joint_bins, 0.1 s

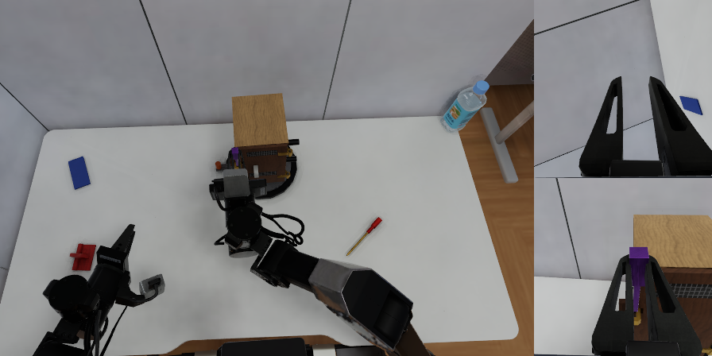R joints 55 124 -86 -44 -51 -4, 418 38 247, 100 6 4, 7 -100 -1, 13. L joints -16 64 -23 -27 3 102, 289 257 179, 93 -21 -29, -23 28 -93, 23. Camera 72 -12 879, 42 -1 -91, -5 -100 -1

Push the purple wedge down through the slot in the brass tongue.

128 130 130 123 128 127 0 128 128 128 128 128 128 60
